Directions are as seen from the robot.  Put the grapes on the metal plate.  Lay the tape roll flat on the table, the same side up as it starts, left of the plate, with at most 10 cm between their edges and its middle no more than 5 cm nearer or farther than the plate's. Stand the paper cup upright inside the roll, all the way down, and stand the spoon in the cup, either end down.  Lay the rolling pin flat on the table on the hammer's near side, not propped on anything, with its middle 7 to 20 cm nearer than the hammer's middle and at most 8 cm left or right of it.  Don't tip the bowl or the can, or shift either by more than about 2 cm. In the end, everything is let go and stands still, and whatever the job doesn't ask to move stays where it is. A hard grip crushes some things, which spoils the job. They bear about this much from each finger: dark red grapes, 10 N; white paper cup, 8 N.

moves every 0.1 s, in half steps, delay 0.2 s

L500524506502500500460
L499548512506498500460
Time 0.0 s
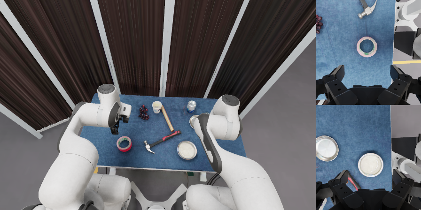C555 R577716353500600501488501401085e565632235 L451718366499600498491498400085e442630250

L497596520504498500460
L495624526500498500465
L496638532500498498475
L496632536500496498484
L496624530500496500493
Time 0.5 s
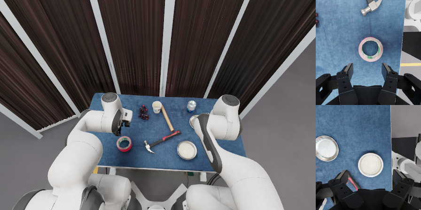C555 R577716353500600501488501401085e565632235 L451739369500600499493499400049e443627261

L498622528
L499592522
L499560514502498500500
L498518508
L498504502
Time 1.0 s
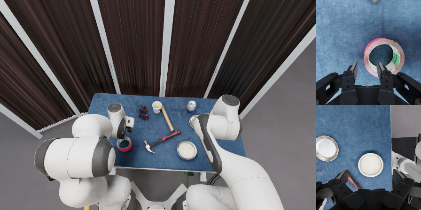C555 R577716353500600501488501401085e565632235 L450768376500600499495499400038e445623293

hold
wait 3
L502520498
L506534496
L508542498
L506522500
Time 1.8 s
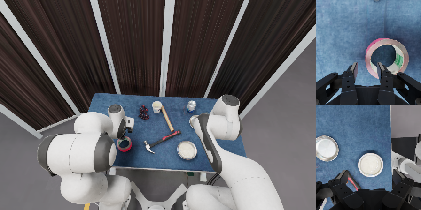C555 R577716353500600501488501401085e565632235 L450771376500600500495500400038e445624297

L504514502
L502514502
L502520502
L502520502
L502516502
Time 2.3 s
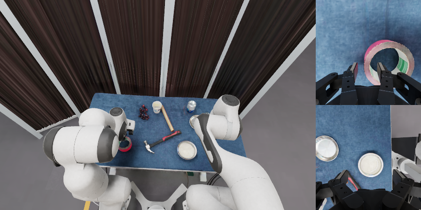C555 R577716353500600501488501401085e565632235 L451777375500600500495500400038e446625304

L502516502
L502516502
L502510502
L502504502
hold
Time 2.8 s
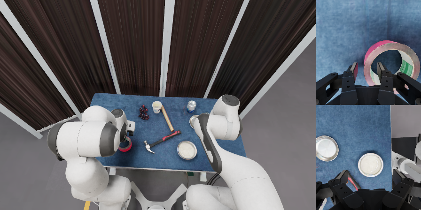C555 R577716353500600501488501401085e565632235 L451781376500600500495500400038e446627309

hold
hold
hold
L500502498500500500462
L500504498500500500462
L500502500500500500466
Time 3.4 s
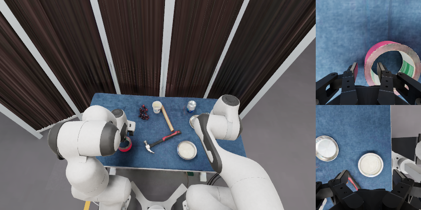C555 R577716353500600501488501401085e565632235 L451781376500600500495500400036e447627309

L500502502500500500475
L500500502500500500484
L500500500500500500487
L500500500500500500487
L500482500500500500487
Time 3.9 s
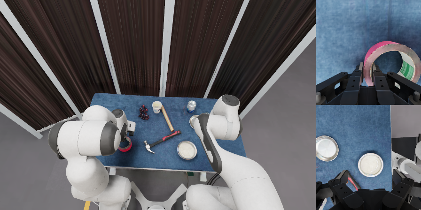C555 R577716353500600501488501401085e565632235 L451781376500600500495500400013e447627308

L500464500
L519430509500488500490
L537410516500476500490
L572416532498472500490
L586432543498470500490
L599454551498470500490
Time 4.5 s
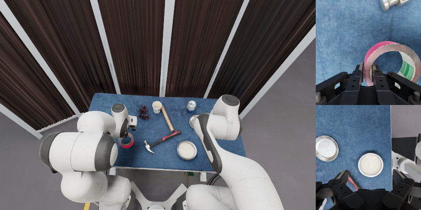C555 R577716353500600501488501401085e565632235 L457767379500600501507501400013e447624298

L599462553498470500490
L599470555498468500490
L601476557500468500490
L601484557500470502490
L601488557500470502490
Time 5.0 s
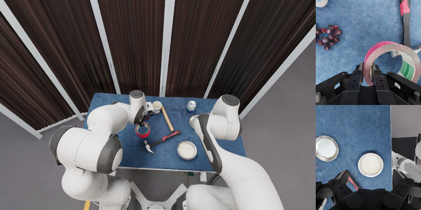C555 R577716353500600501488501401085e565632235 L483756392501600500535500407013e451625301

L601492559498468502490
L601496561498468502490
L601506559500470502490
L603512561500470502490
L599524557500468502490
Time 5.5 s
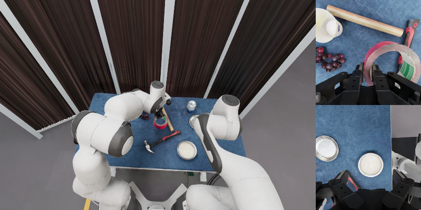C555 R577716353500600501488501401085e565632235 L511754406501600500561499421013e459632317

L595530561500468504490
L587548557500470504490
L581564552500470502490
L550578537500472502490
L525580525502476502490
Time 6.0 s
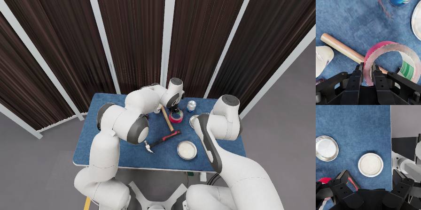C555 R577716353500600501488501401085e565632235 L537764420501600499581499442013e472646334

L505556512502488502490
L500536508
L496514506
L496508506
L496502504
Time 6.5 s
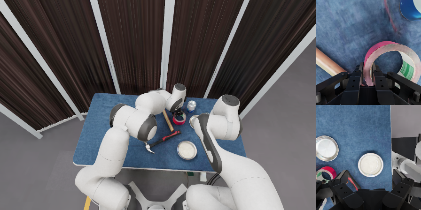C555 R577716353500600501488501401085e565632235 L543780423500600499588499453013e479658342

L496498504
L496498504
L496498504
L498498502
hold
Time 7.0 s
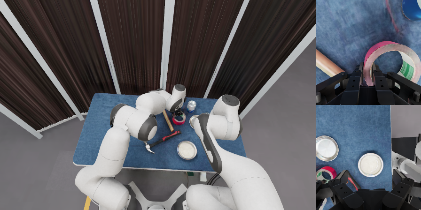C555 R577716353500600501488501401085e565632235 L542781423500600500588500453013e480659342

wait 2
L498498500500500500523
L498498500500500500523
L498500500500500500522
L500502498500500500514
L500502500500500500505
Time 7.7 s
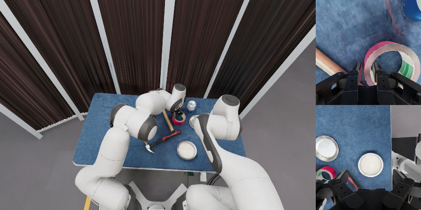C555 R577716353500600501488501401085e565632235 L542781424500600500588500453027e479659342

hold
hold
hold
L500468500500500500525
L500434500500500500525
L480406505498498500522
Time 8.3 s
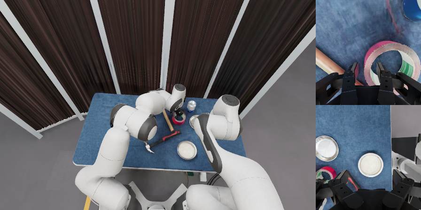C555 R577716353500600501488501401085e565632235 L542780424500600500588500453037e479658341

L462408510498496500513
L429434526498494498500
L414450535498494498500
L402466539498494500500
L402476541
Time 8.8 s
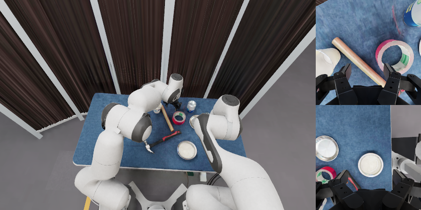C555 R577716353500600501488501401085e565632235 L532760429500600501590500456061e473649337

L410502537500496498500
L416522535500494498500
L451534521
L484536509
L508520500
